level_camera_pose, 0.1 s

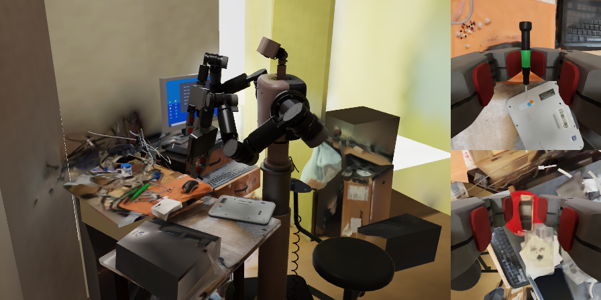R -181 675 2084, -20 97 -12, -51 1 86, 44. L -138 762 1741, -18 94 30, 66 -11 74, 13. Camera 919, 0 34 94, 100 0 0
R455669771480597488449501586044 L465691685482594530566489574013

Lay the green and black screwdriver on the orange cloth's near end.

R455669771480597488449501586045 L464691688480593532567489574013
